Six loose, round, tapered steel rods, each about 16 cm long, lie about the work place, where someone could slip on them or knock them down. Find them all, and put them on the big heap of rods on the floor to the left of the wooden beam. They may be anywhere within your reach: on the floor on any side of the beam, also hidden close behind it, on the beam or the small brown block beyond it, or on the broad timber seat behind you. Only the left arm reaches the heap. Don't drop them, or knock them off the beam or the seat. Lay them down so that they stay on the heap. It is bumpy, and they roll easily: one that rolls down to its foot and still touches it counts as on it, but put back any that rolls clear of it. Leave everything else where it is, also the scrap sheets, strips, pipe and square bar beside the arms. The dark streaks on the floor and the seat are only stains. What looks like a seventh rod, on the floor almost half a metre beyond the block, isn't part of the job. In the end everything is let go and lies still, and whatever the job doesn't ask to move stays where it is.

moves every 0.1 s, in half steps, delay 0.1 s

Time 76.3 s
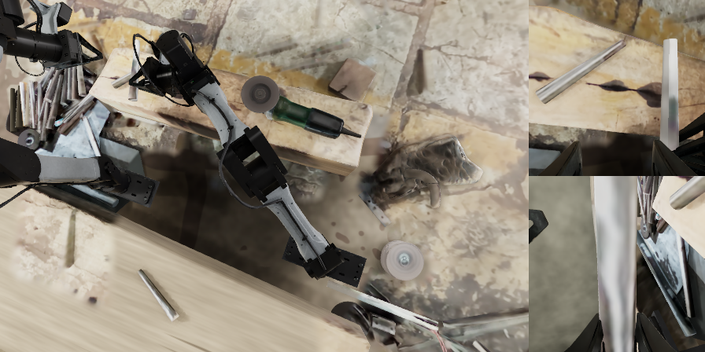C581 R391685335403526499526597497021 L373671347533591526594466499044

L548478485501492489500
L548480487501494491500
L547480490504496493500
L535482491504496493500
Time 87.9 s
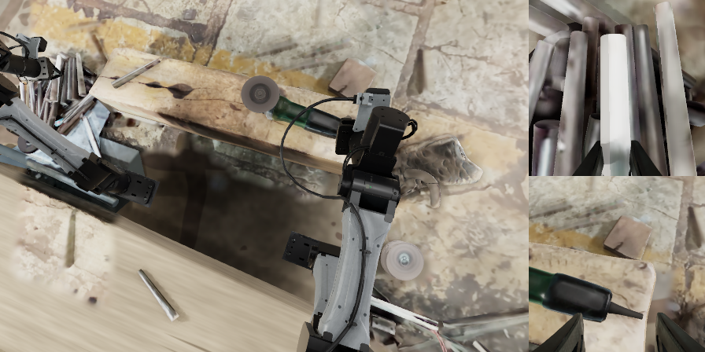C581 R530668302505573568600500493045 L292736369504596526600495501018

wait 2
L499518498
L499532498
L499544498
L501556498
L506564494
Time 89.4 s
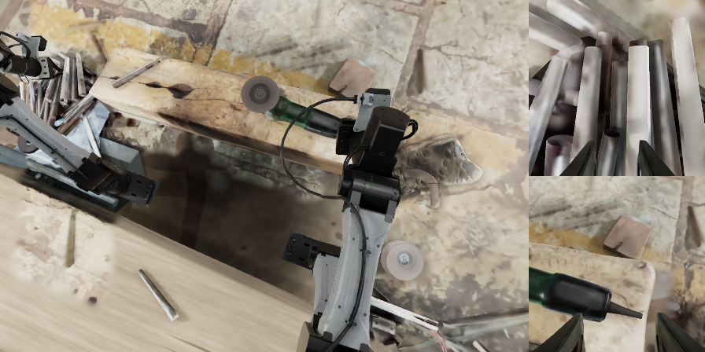C581 R531668302505573568600500492045 L290738372501595530600499501027

L520550477491500492500
L516536483492500494500
L500500500500500500500
hold
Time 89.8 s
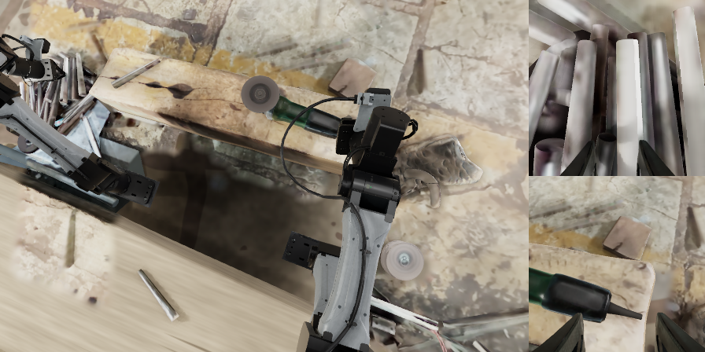C581 R531668303505573568600500492044 L291740371502596529600498501027

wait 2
L507452496500502500518
L514404492498504501518
L544378487497516503509
L569354485498528507500
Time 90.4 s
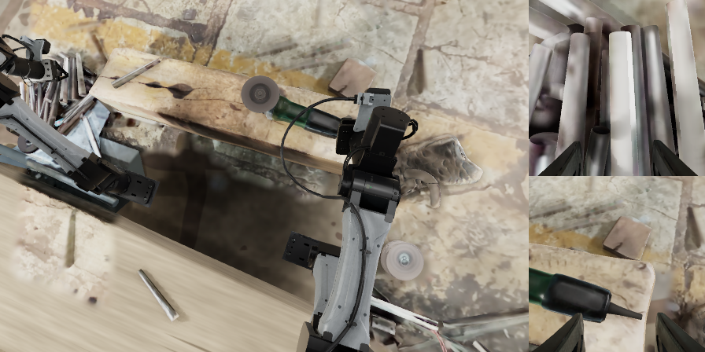C581 R531668303505573568600500492044 L292738370504596527600496501044

L583368485499534509500
L592398487496536507500
L589432483493534504500
L587446476491532505500
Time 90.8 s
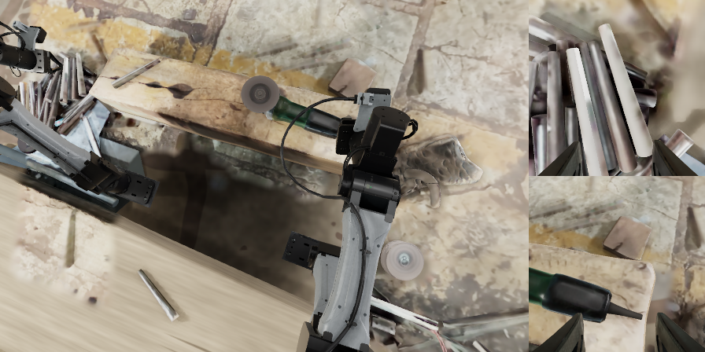C581 R531668303505573568600500492044 L303721369505596527599499485044

L584444474491532505500
L580436475494532508500
L580430482499534509500
L582434479498534507500
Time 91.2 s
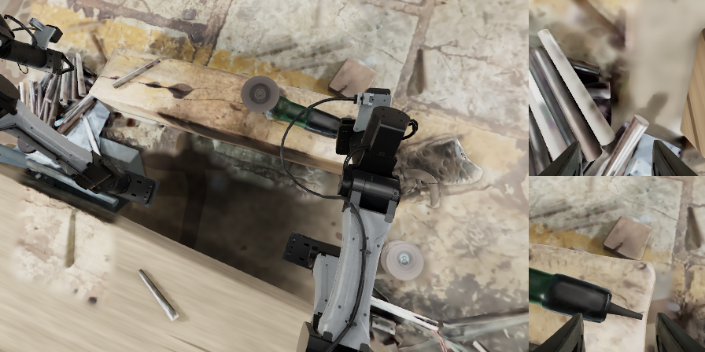C581 R531668303505573568600500492044 L316717366508597522595499470044

L581438477495534506500
L583442477495534506500
L586444474495534506500
L585446470495532506500
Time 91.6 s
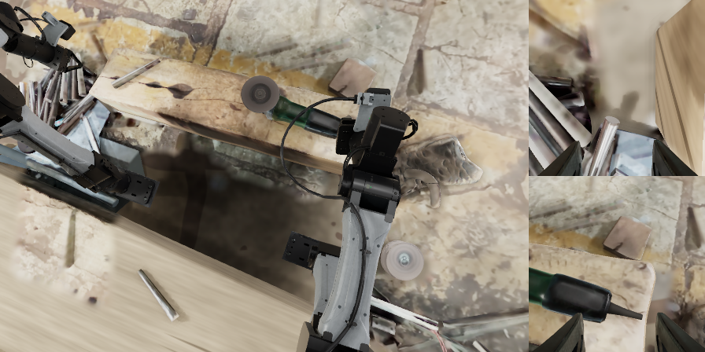C581 R531668303505573568600500492044 L329710365511597520589500454044

L586446472497532505500
L585446470497532505500
L583450470497532503500
L585450470497534503500
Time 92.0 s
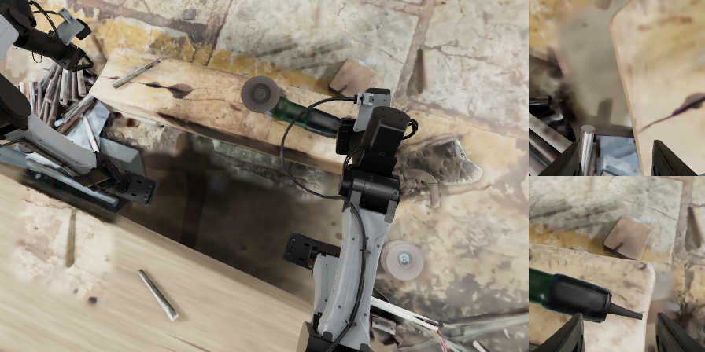C581 R531668303505573568600500492044 L343705363513598517579500439044

L584452468497534503500
L584454466497532503500
L586458466497532503500
L580462467496530501500
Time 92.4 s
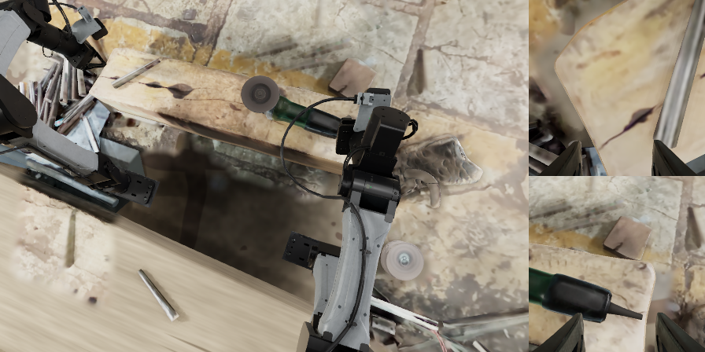C581 R531668303505573568600500492044 L356700361515598514567500426044

L570466468496528501500
L554470471498522501500
L542478475501516502500
L535484477501514502500
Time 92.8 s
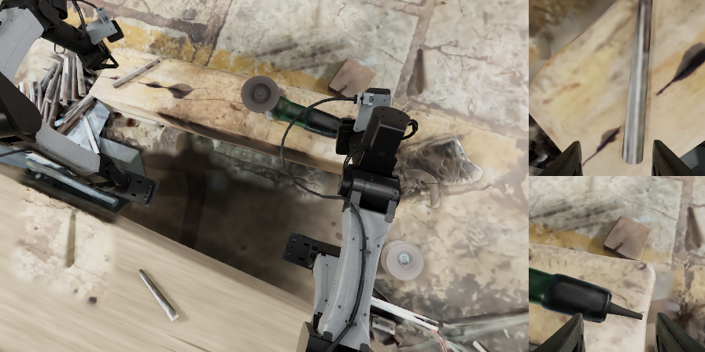C581 R531668303505573568600500492044 L367698359517598510556499417044

L532490480501512502500
L521496485502508501500
L512498490
L506500494
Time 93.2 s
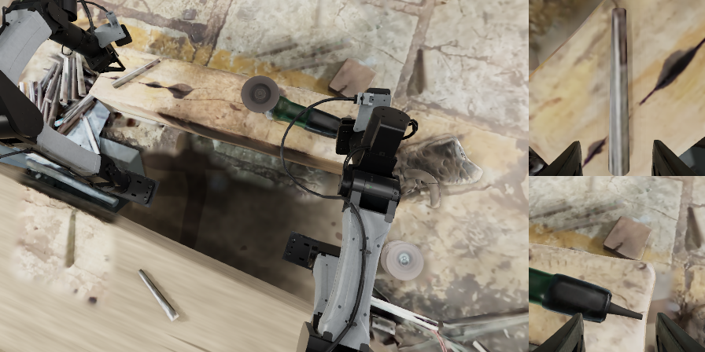C581 R531668303505573568600500492044 L371700357517598507552497415044

L506498498
L506500498
L508498498
L506494498
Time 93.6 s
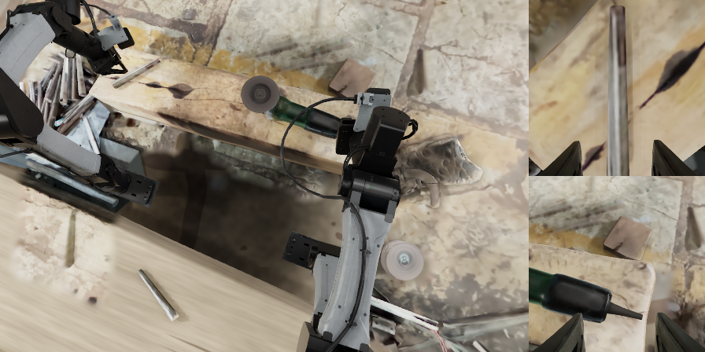C581 R531668303505573568600500492044 L372702357517598508552498414044

L505490496
L505488494
L505488494
L504488493
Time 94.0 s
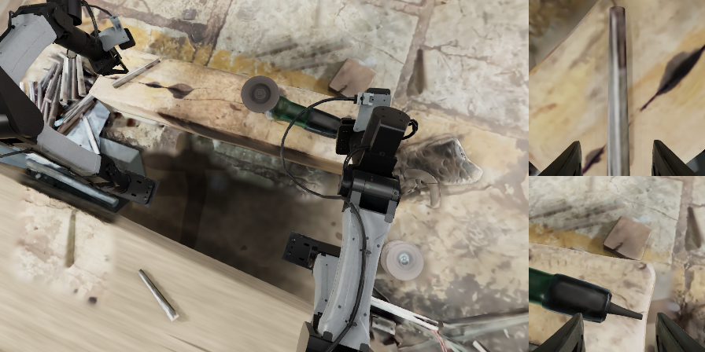C581 R531668303505573568600500492044 L372702357517598508551498414044

L503488495
L501488496
L499490498
L499494498
